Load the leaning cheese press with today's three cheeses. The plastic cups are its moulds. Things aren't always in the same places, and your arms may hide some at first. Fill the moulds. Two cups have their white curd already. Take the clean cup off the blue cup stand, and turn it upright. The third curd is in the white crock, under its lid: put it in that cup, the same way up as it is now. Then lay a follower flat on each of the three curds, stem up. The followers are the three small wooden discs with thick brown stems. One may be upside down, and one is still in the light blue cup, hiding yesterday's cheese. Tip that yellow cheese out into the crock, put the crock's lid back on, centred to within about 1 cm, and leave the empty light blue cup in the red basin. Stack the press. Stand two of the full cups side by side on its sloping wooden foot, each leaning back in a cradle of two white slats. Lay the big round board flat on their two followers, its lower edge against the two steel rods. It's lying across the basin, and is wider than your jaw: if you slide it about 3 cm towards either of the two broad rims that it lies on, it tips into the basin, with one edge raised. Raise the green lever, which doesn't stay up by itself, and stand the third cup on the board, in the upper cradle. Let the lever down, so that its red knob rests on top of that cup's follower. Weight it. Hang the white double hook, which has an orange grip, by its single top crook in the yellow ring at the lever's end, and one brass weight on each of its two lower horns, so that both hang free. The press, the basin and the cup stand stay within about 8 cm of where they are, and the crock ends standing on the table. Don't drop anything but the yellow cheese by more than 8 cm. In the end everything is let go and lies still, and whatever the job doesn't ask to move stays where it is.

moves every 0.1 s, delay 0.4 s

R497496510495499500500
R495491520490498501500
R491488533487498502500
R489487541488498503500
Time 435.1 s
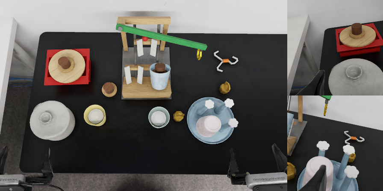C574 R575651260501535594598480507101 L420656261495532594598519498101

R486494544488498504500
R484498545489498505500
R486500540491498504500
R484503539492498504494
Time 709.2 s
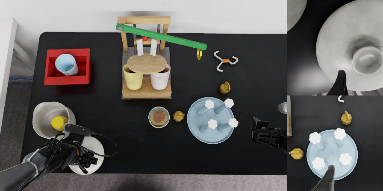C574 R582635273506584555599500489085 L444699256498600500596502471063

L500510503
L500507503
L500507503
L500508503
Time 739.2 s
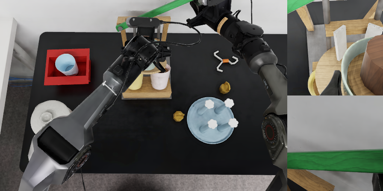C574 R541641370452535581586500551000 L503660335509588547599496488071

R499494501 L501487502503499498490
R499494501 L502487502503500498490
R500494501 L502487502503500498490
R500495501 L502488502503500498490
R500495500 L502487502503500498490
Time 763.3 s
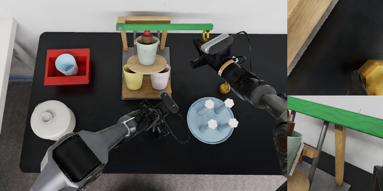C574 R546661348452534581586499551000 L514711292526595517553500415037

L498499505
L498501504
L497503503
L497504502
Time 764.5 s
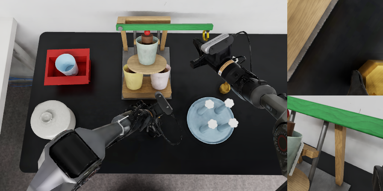C574 R546661348452534581586499551000 L511714293530594518550501413037

L498499501
L498499501
hold
hold
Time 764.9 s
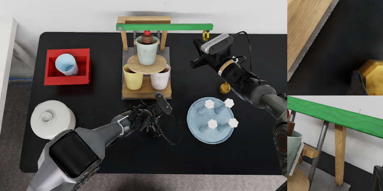C574 R546661348452534581586499551000 L511714293530594519551501414037

R506499490498503501514 L499500499500500501518
R513499480496505502506 L499500499500500501518
R518505478492511504506 L500499499500500501513
R520510482490516506500
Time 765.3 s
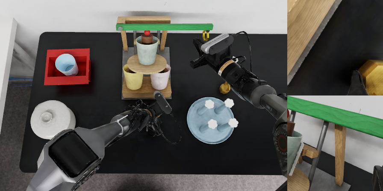C574 R546661348452534581586499551000 L510714294530593519551501414037

R521517488487519507510 L496486495
R522522491485520506507 L491472492
R514517493489514504500 L492474493
R513516494489513504508 L486473493499498500500
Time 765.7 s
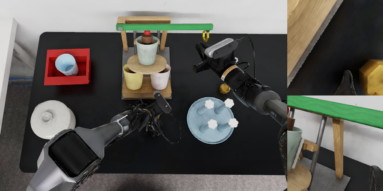C574 R549661343457536583589504545007 L510714294530594519551502414053

R513517495489513504507 L479473492498495500500
R512517495489513504500 L477474491497495500500
R513517496489513504508 L474474491498492500500
R512517496489512504508 L470475491498490500500
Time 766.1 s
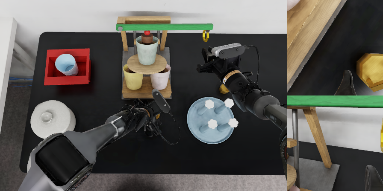C574 R556667341470544585595514526016 L508706294531593521552502415053

R513518497488512504500 L466474491498488499500
R508514498491509503500 L475482493498492500500
R508514498491509503505 L475482492498492499500
R508515499491510504505 L472481490498491499500
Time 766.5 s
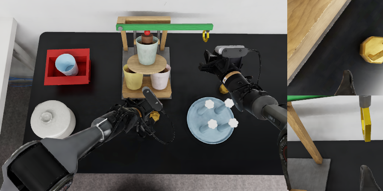C574 R561671340480551584597520511026 L501697292530592523558501419053

R510517499489511505500 L466478488498489499500
R507514498491508504500 L474483491498491500500
R507513498491509504500 L474483490498491500505
R508514499490510505500 L470482489498491499505
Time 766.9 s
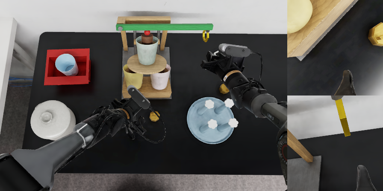C574 R564674340486556581597524500030 L493690291530592526566500425053

R509515500489511506500 L465479487498489499500
R506513498491508504500 L473485489499492499500
R506513498491508505500 L474485488499491499500
R508514499491510505500 L470483488499491500500
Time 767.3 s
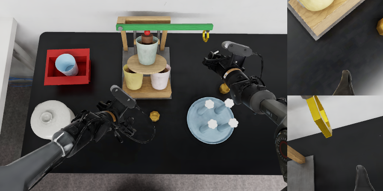C574 R568678340492563577595529487032 L482682289528591530575498434056

R509515500489511506500 L465479487499489499500
R508512499491509504500 L473485489498492500500
R508512499491508505500 L472486489499491500500
R508512499491509506500 L469484489499490500500
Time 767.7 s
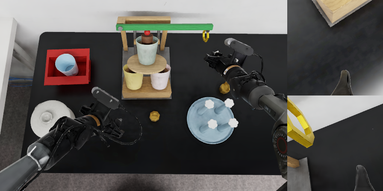C574 R570682341496568573591532475032 L473676286527590534582496443057

R509513500489511507500 L464480488500488500500
R507511498491509506500 L473485490499492501500
R506511498491509506500 L473485490499492501500
R506511499491509506500 L469483489500490501500
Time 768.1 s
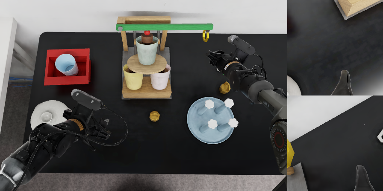C574 R572685342499574568586535463032 L463669284525589538588495453057

R507512500490510507500 L464479489500488501500
R506510499491508506500 L473485490499491501500
R506509499491509507500 L473485491499491501500
R506509499490510507500 L470482491500490502500
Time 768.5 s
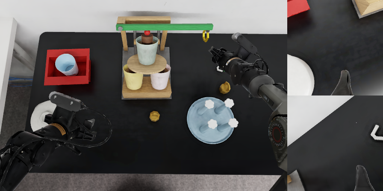C574 R574687343500578563580538453032 L455663282522588542592495461057

R507510500490511508500 L465477491501488502500
R505509498491508506500 L474481492501491502500
R505509497491508506500 L474479493501491502500
R505509498491509507500 L472476492502490502500
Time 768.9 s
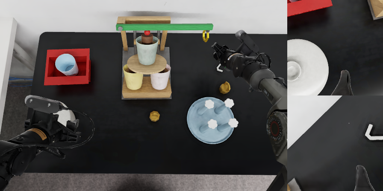C574 R576690344501583556572539442032 L444656279517587547596496474057

R506509499490511508500 L467472491502488502500
R504508498491509507500 L475479493502491502500
R504507497491509507500 L475479491501491503500
R505507498491510507500 L473477488501490503500
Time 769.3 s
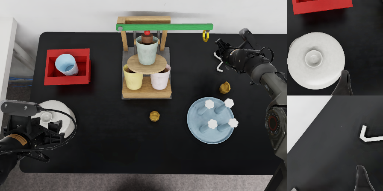C574 R578692346500587550563539433032 L434650277510586550599497486057

R506507498490510508500 L470475487502489503500
R505507497491508507500 L476480488501491503500
R507508496489511508500 L487488492500496502500
R509509497487514510500 L495494496
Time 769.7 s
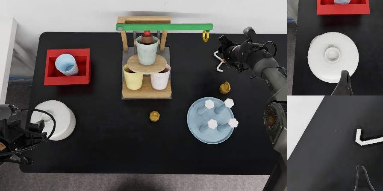C574 R580694347499590544553538424032 L425642275502584554600498498057

R512510496486517511500 L498497498
R512510494486517510500 L499497499
R508508493488513508500 L500497499
R505508493489510507500 L501498499
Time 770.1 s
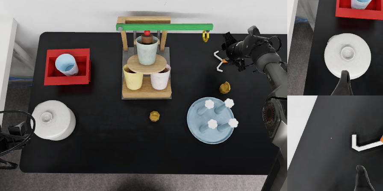C574 R583695348497593537541535416032 L418637272495583556600500508057

R503507493491508506500 L501498499
R503507493492508505500 L501498499
R503507492492508505500 L501498499
R504507493492508505500 L501498499
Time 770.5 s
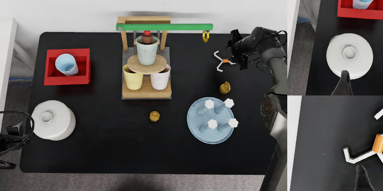C574 R587698349494596527523528407032 L418637272495583556600501508057

R502506492493506504500 L501498499
R500504492494503503500 L501498499
R497502493495501502500 L501498499
R497501494496500502500
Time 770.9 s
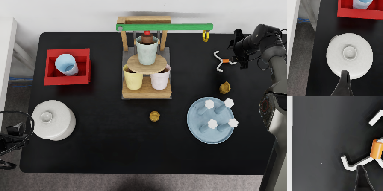C574 R589700349492597523513524404032 L418637272495583556600501508057

R497500494497500501500
R497501493497500501500
R497501493497500501500
R496501493497500501500
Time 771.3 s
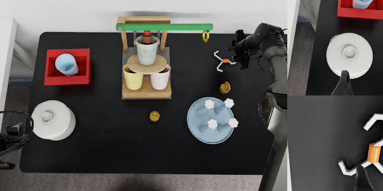C574 R590701348491598520509521403032 L418636272495583556600501508057

R496501492496500502500
R496501492496500502500
R496501493497500501500
R497501493497500501500
R497501493497500501500
R496501493497500502500
R496501492497500502500
R496501492496500501500
R497501493497500501500
R497500493497500501500
R496500494497499501500
R496500493497499501500
R496500494497499501500
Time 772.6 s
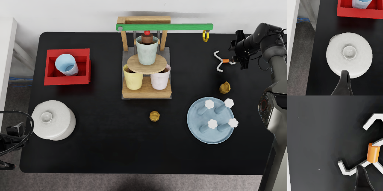C574 R590701348491598520509521403032 L418636271495583555600501507057

R497500494497500501500
R496500494497500501500
R497500494497500501500
R497499494
R496500494
R497500495
R497499495
R497500494
R497500494497499501500
R496500494497499501500
R496500494497500501500
R496500494497500501500
R497501493497500501500
R497501493497499501500
R496501493497499501500
R496501493497500501500
R496501493497500501500
R496501493497500501500
R496501493497499501500
R496501492497499501500
R496501493497499501500
R496500493497500501500
R497499494497500501500
R497499494497500501500
R496499494497499501500
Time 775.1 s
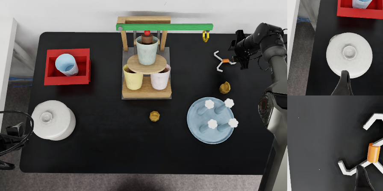C574 R590701348491598520509521402033 L418636271495583555600501507057

R497499495
R497499495
R497499495
R497499495
R497499495
R497500494
R497500494497500501500
R496500494497500501500
R496500494497500501500
R497501493497500501500
